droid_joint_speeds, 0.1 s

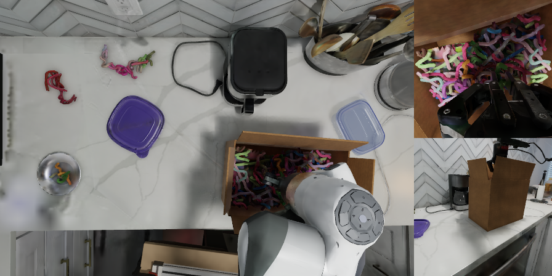R joints 1 -15 -8 -116 0 103 5, 483 -60 243, 0 1 -100, 22 98 1, 18. Camera 542 154 967, 3 -2 -100, 15 -99 3

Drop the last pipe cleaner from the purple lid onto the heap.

[-0.03, 0.02, 0.01, 0.03, 0.01, -0.03, -0.03, 1.00]
